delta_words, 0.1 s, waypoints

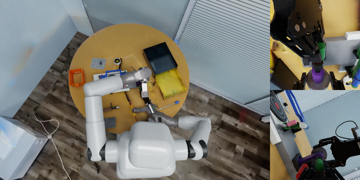R 47 1135 388, -39 -9 91, 39 -92 8, 17. L 39 1128 464, -10 95 29, -99 -7 -13, 54. Camera 1227, 0 95 31, 100 0 0

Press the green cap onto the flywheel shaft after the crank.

R right 3 up 2 away 9 tipaway 0 close 17 L right 10 down 1 near 5 tipnear 1 cw 1 tipright 2 close 41
